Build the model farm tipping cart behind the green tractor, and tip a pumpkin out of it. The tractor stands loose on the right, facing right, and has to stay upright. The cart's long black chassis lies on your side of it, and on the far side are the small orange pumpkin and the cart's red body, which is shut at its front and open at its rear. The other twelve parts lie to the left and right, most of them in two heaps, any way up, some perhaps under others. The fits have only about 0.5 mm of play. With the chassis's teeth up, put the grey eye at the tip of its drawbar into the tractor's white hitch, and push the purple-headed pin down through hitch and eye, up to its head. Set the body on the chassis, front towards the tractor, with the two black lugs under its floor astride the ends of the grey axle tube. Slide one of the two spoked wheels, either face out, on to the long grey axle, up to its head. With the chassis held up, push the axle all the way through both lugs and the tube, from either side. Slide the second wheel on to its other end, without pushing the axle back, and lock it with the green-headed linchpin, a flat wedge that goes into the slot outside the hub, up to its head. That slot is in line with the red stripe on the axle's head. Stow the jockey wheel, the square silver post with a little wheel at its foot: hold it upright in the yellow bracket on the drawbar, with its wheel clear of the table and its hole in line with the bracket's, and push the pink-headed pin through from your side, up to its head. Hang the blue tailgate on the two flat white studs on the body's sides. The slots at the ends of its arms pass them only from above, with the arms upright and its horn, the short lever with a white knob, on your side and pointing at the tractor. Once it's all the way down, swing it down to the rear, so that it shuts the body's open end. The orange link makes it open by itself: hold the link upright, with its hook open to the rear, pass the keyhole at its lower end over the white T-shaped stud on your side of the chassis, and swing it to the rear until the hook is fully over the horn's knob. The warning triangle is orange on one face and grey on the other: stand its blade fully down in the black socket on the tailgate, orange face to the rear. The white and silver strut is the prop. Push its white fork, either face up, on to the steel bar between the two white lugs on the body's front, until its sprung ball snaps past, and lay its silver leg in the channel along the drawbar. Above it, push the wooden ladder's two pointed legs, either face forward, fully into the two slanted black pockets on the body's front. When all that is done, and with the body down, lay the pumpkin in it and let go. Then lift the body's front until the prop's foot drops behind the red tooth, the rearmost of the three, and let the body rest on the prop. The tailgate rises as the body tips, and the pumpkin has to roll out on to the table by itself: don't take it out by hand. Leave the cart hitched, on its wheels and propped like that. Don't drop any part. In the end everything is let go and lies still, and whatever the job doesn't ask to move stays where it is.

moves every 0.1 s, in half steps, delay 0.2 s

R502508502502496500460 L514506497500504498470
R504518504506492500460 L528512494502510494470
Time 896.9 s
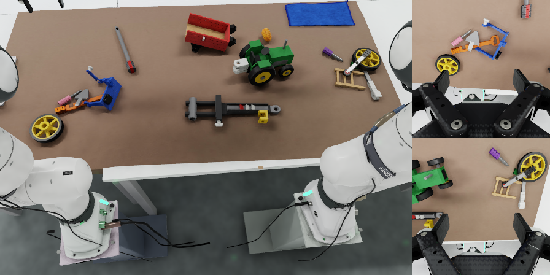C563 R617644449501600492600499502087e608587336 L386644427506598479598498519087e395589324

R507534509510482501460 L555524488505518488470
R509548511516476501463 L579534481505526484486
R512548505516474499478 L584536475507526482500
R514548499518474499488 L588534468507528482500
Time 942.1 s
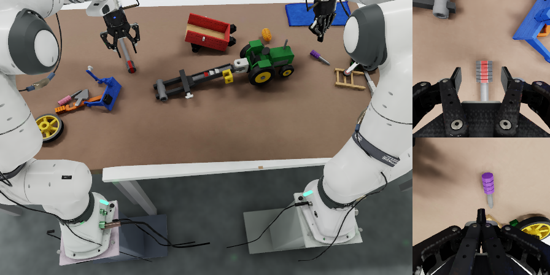C563 R611701458523595481580492560000e598596357 L427707443514593465407501464058e399604355

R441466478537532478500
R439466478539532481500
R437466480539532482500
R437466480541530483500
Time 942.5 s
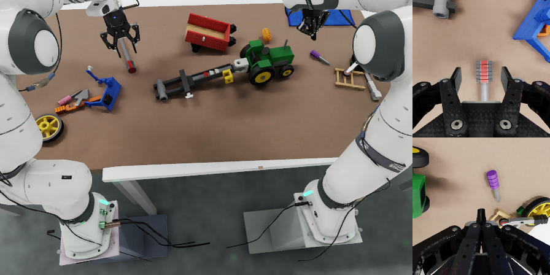C563 R603696455533594491585474545000e598592349 L427707443514593465407501464058e399604355

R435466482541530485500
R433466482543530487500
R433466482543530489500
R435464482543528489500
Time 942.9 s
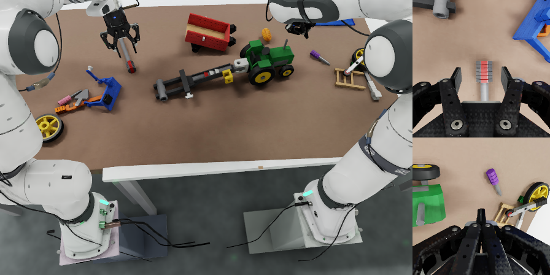C563 R592689451544589505587456522000e598589341 L427707443514593465407501464058e399604355

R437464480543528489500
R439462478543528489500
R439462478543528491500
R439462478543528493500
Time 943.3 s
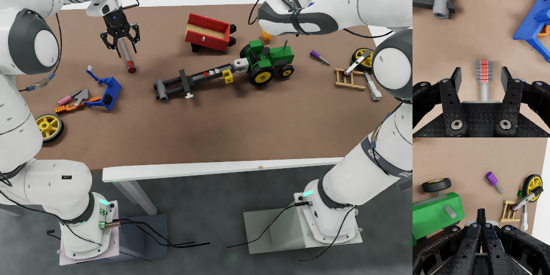C563 R582684449552583518585447499000e598588336 L427707443514593465407501464058e399604355

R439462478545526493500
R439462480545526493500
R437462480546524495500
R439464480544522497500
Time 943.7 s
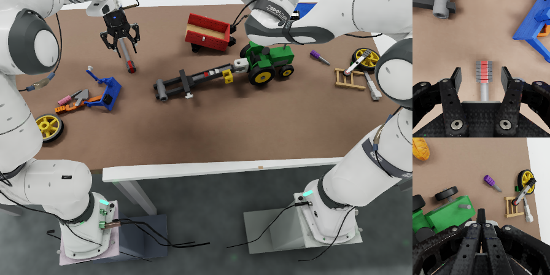C563 R574679446558576528581446478000e597587334 L427707443514593465407501464058e399604355

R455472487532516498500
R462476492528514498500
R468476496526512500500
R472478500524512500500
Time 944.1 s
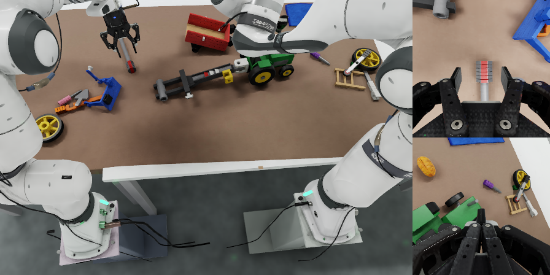C563 R565674443564568537577450459000e596587332 L427707443514593465407501464058e399604355

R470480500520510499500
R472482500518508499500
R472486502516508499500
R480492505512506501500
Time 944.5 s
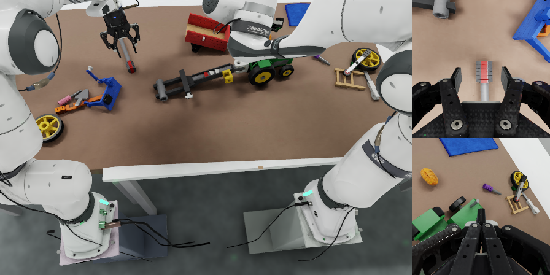C563 R562671441566563541574455450000e595587332 L427707443514593465407501464058e399604355

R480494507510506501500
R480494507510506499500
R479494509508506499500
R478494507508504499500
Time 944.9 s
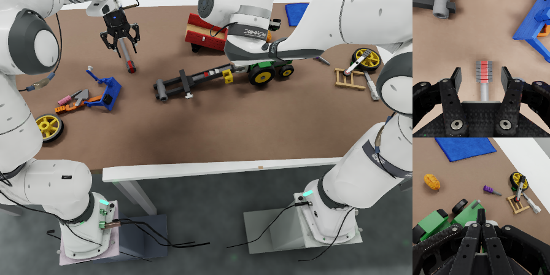C563 R560669440567560544573459446000e594587331 L427707443514593465407501464058e399604355

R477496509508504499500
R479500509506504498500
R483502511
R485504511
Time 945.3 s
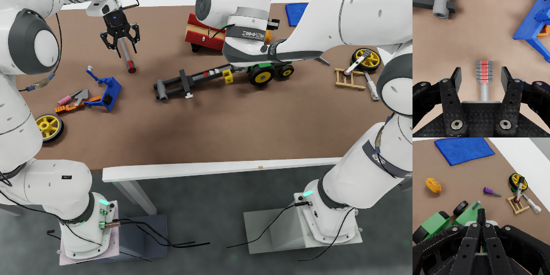C563 R558668439567558545572461443000e594587331 L427707443514593465407501464058e399604355

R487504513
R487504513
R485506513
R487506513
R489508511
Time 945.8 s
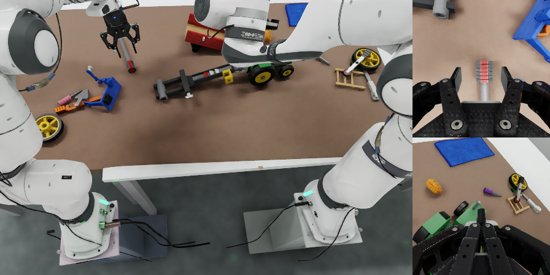C563 R558667439567558546572461443000e594587331 L427707443514593465407501464058e399604355

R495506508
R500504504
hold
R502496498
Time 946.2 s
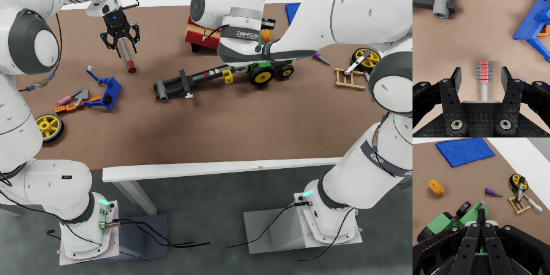C563 R556669441569557545571460442000e591588333 L427707443514593465407501464058e399604355

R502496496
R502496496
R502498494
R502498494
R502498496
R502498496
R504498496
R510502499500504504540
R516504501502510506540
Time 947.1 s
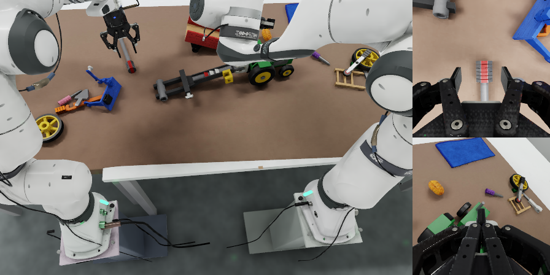C563 R556668441569557545571461442000e591588333 L427707443514593465407501464058e399604355

R532514506503522510540
R543522511505532514533
R553530515505542516521
R557536522505548518509
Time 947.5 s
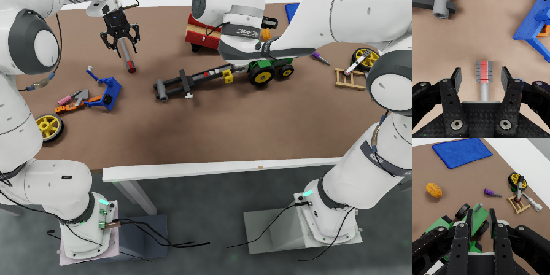C563 R559668442570558543569463438031e591588334 L427707443514593465407501464058e399604355

R556540528505552516500
R554544532507552516500
R552548535507554512500
R550548535507554510500
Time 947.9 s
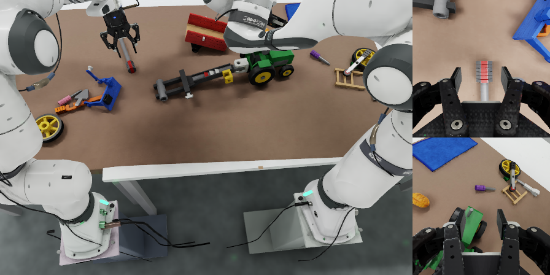C563 R569671443572562530556471423046e591589336 L427707443514593465407501464058e399604355

R550548535507556509500
R548548535507556509500
R550546535508556507500
R550546535508556505500
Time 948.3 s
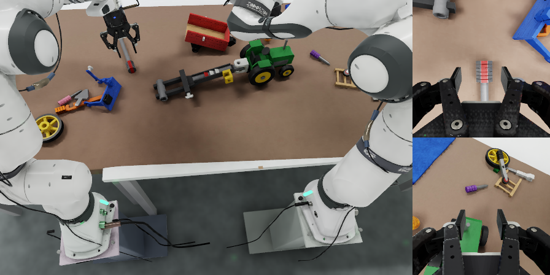C563 R578675446575565514536478409046e589591342 L427707443514593465407501464058e399604355

R550546535508556503500
R550548537508556503500
R550548537506556500500
R552548537506554498500
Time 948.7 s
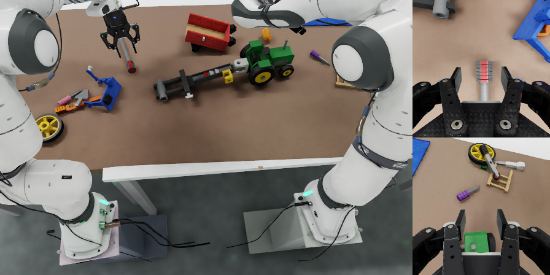C563 R589680450575566495508484402046e585596351 L427707443514593465407501464058e399604355

R552548539506554496500
R550550539508554495500
R550550539507556492500
R550550539507556490500
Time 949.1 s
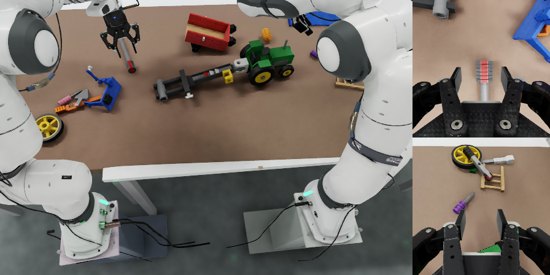C563 R598684453573565479482488402046e583602360 L427707443514593465407501464058e399604355

R551552541507554490500
R553552544507554488500
R551556541505552488500
R549558541505550486500
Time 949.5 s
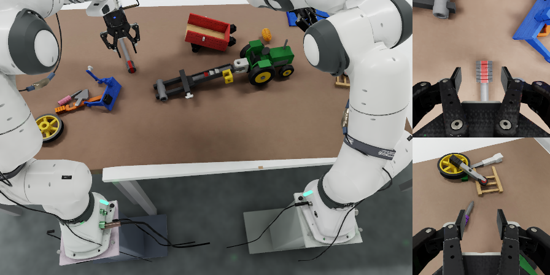C563 R606687456570563465460493409046e581610369 L427707443514593465407501464058e399604355

R538568537503540488500
R526574534503530492500
R514568527502520496500
R505560518500514498500
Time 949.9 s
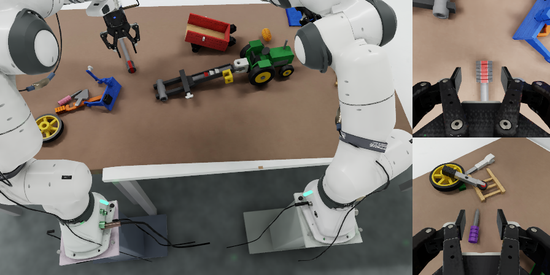C563 R614692459565559452441499420046e582621379 L427707443514593465407501464058e399604355

R501552514500510500500
R499548510500508502500
R499542508502508502500
R501542508500506504500
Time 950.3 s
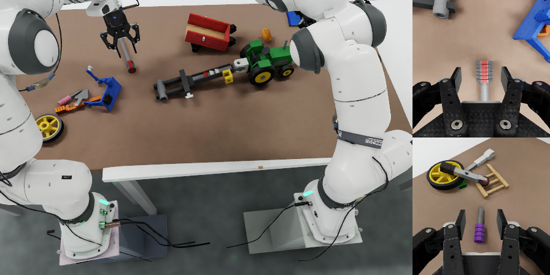C563 R615698461564557449437501423046e582627384 L427707443514593465407501464058e399604355

R501542508500506504500
R503544508500506504500
R503548510502506504500
R503550510502504504500
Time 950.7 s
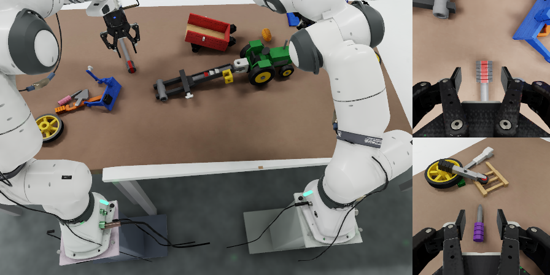C563 R614700461564557448436501423046e581628384 L427707443514593465407501464058e399604355

R503546512502504504500
R505542512502504504500
R503538510502504504500
R503536512502504504500
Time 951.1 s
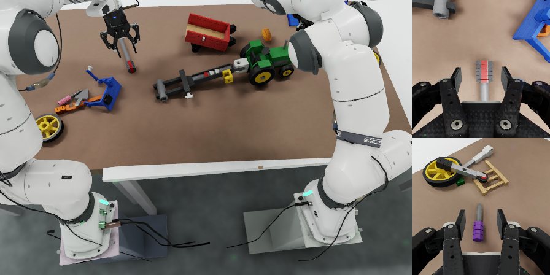C563 R614702460564556448436501423046e581629385 L427707443514593465407501464058e399604355

R503534512502504506500
R505530512502504504500
R505522510
R502512506
